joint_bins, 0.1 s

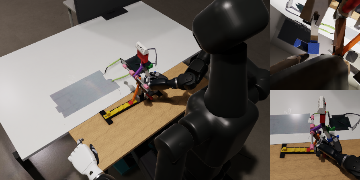R joints -75 -35 102 -31 -112 -4 53, 445 -36 153, 97 -11 -23, -1 89 -45, 26, tips -31 85 170, -32 134 177, -33 99 117, -52 101 114, -69 103 109. L joints 14 17 55 -35 17 -7 -41, 277 397 162, 78 -40 -49, 63 45 64, 31, tips -7 86 173, -7 137 185, 6 98 122, 25 101 123, 44 103 122. Camera -267 552 1054, 55 -39 -74, -58 -81 0

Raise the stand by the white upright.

128 128 128 128 128 128 128 83 128 128 128 128 128 128 128 128 128 128 128 128 128 128 128 128 128 128 128 128 128 128 86 128 128 128 128 128 128 128 128 128 128 128 128 128 128 128
